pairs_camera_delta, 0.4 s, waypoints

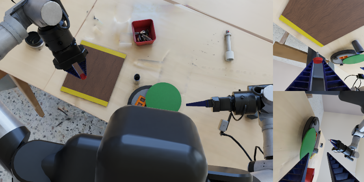R 203 55 891, -96 13 24, -25 -5 -97, 46. L -208 -62 875, 24 59 77, 87 -49 10, 23. Camera 983, 0 -22 -98

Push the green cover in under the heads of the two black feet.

R: position x=-2 y=-10 z=+4 rotation rx=+10.6 ry=+3.9 rz=-14.4 grip=+1 | L: grip=-23
